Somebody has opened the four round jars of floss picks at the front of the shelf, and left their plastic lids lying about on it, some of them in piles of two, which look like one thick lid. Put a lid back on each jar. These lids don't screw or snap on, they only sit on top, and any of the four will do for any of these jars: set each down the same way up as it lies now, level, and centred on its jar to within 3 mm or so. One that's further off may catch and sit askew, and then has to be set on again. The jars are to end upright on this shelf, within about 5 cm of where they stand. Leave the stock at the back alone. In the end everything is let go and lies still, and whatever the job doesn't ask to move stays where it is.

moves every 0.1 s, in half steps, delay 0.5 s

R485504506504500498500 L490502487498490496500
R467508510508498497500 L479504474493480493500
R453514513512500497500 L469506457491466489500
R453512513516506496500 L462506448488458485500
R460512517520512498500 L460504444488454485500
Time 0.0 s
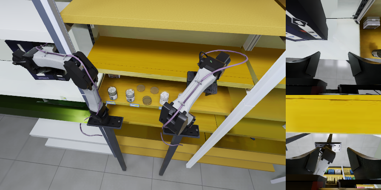C552 R569655376502589546600502490087 L378655419507556582599504489087

R466510520520518500500 L461504442488452483500
R470510523523520504500 L459502442488450485500
R473506525527522505500 L459500440486450485500
R473504527529522507500 L457498440487450487500
R471504529531520507500 L455496441489448487500
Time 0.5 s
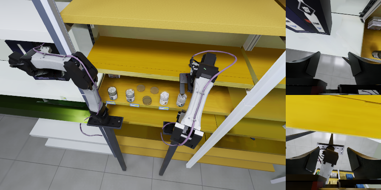C552 R560658378498586551600501502087 L373656414498560580600499503087

R469504532533522510500 L451492441489448489500
R470502536536522512500 L447490441489448491500
R464502538540522514500 L445490440489448491500
R458502541544520515500 L445492440489446491500
R453504544548518517500 L445494438489446491500
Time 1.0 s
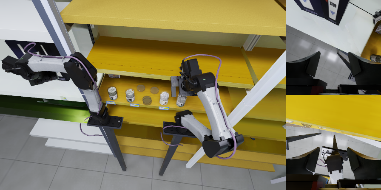C552 R549662380492580559600503510087 L367659403483568571594490532087

R451502548548520519500 L445494438487446491500
R449500550548518519500 L445492436487446493500
R443500549548516517500 L447492436487444493500
R437500545548512515500 L448492433487444493500
R434498542546508515500 L446492434487444493500
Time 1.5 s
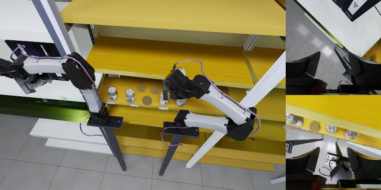C552 R538667382485570570599505516087 L359661392470576558579486559087

R432496540546508515500 L448492433489444495500
R432494538546506515500 L452494433489444493500
R431494532544506511500 L456494434489446493500
R435492529542506511500 L459494436487448495500
R440490525540508512500 L475494453491460495500
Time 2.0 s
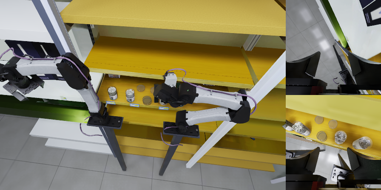C552 R527672388482551584598505518087 L351662381461582541557487581087

R446490524538508512500 L488492469494474497500
R454488521534510512500 L496488480496484498500
R462490518530512513500 L498488486498488500500
R470490517526512513500 L499488488498490500500
R478494517524512513500 L499488488498492500500
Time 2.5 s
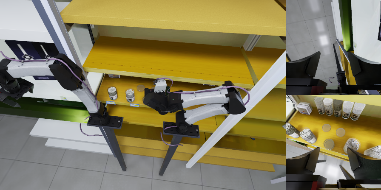C552 R514677393480532593598504519087 L342664371455586523530491595087

R486498516519512512500 L499488490498494500500
R490502517517512512500 L499494492
R496502519513514513500
R500506518511514511500
R506508521509514509500
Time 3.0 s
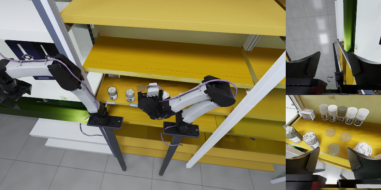C552 R505682396482518597598502518087 L341664369454587518523492597087

R511514523509514505500
R515518523506514503500
R514516521504512504500
R514512517504510504500
R514512515502510502500
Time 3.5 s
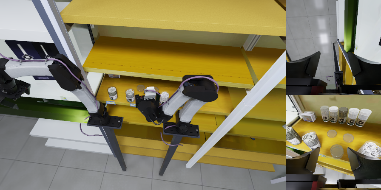C552 R502687398484511598599502516087 L341663368454587517521492597087

R513512513502508500500
R513510511502506500500
R511514511502506498500
R513516511500506496500
R511514511500504496500
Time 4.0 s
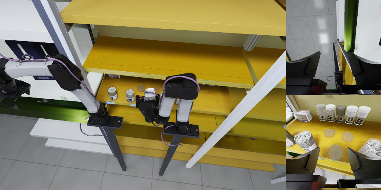C552 R504692401488510599599501512087 L341663368454587517521492597087

R509508507
R507506505
R506504503
R508504503
R508504503
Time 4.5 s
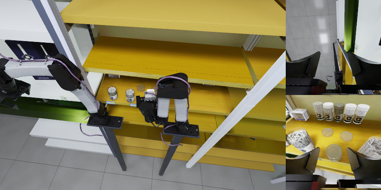C552 R505695403491509599600500509087 L341663368454587517521492597087

R508506503499504494500
R508504503
R506504501
R506504501
R504502502
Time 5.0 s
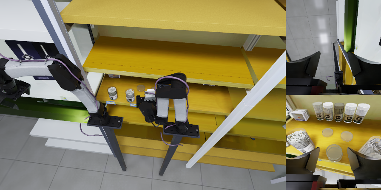C552 R505695403491509599600501509087 L341663368454587517521492597087

hold
hold
hold
hold
hold
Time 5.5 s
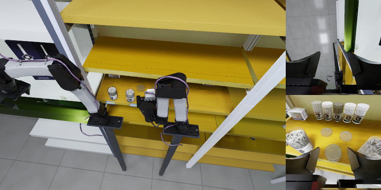C552 R506696404491510599600499509087 L341663368454587517521492597087

R498496500
R494502505
R491508511500504504500
R489514513500506504500
R487514511501506506500
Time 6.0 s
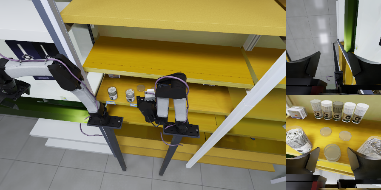C552 R506696404492510599600497508087 L341663368454587517521492597087

R489508507501504506500
R492508505501504508500
R496510504501504506500
R502514504498504504500
R504512504499502506500
R502508502
R500506500
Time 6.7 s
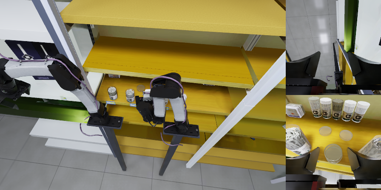C552 R505699406495511599600496505087 L341663368454587517521492597087

R498504498
R498504498
R500504498
hold
hold
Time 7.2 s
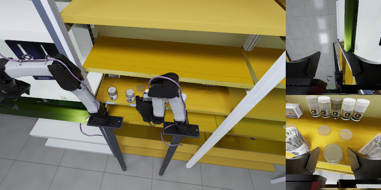C552 R506701406497511599600497503087 L341663368454587517521492597087

hold
hold
hold
hold
hold
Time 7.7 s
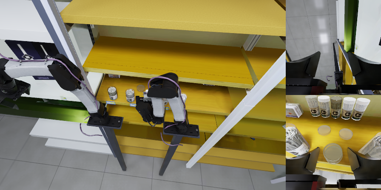C552 R506701406497512599600497503087 L341663368454587517521492597087

hold
hold
hold
R498500500500500500460
R498500500500500500460
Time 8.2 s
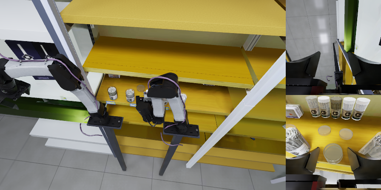C552 R506701406497511599600499503087 L341663368454587517521492597087

R498500500500500500477
R498500500500500500490
R498500500500500500490
R498500500500500500490
R500486500501500506490
R500472500503500512490
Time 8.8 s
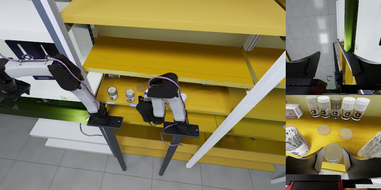C552 R506701406497511599600499503058 L341663368454587517521492597087

R494450497506498513490
R487432495510498515490
R479422494511498513490
R479424488513496507490
R475422489512496503490
R471418489512498503490
R461418492511498505490
R453422493510496503490
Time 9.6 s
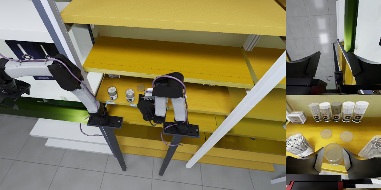C552 R505695406495509600600506504058 L341663368454587517521492597087

R445436496508494501490
R439448499508492499490
R432460502506490497490
R426472500505488493490
R420484501503486490490
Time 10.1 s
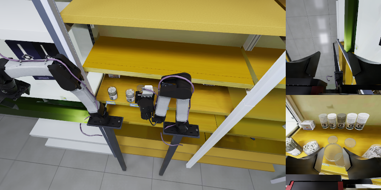C552 R498683404491502600599508509058 L341663368454587517521492597087

R416490501501482488490
R416494501500480486490
R416500501498480486490
R414508504496480484490
R416510505494480485490
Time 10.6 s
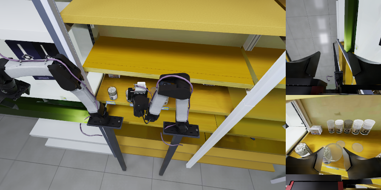C552 R487676405489499599599509511058 L341663368454587517521492597087

R438508503495484489490
R446512504493484489490
R451514508491486489490
R449512510491488491490
R459510511491492493490
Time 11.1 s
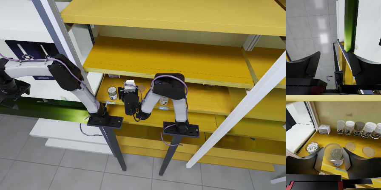C552 R472675406481500598598504519058 L341663368454587517521492597087

R469512513491494493490
R475510515493498495490
R478508517493498495490
R478506519494500497490
R480504518496500496490
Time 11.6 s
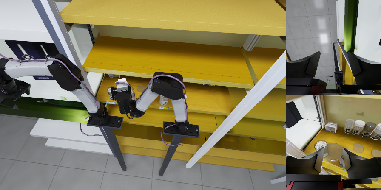C552 R463677406473505596596501527058 L341663368454587517521492597087

R480504518496500496490
R485502514
R489498511
R491496509
R491494509
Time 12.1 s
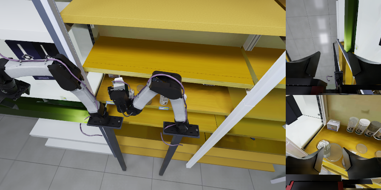C552 R459679408472509596596499528058 L341663368454587517521492597087

R491492509
R493494507
R496498502
hold
hold
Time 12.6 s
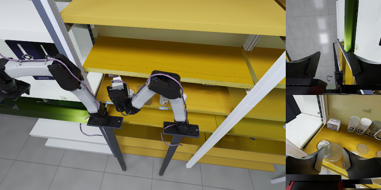C552 R458680409472511595596498528058 L341663368454587517521492597087

hold
hold
hold
R481500510500502504490
R464502518
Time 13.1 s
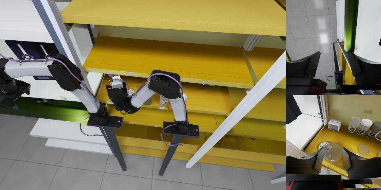C552 R457679409472511595596498528058 L341663368454587517521492597087

R466502518
R470504515500502504490
R475506513
R477506511
R483506510500502502490
R487504508
R491508505
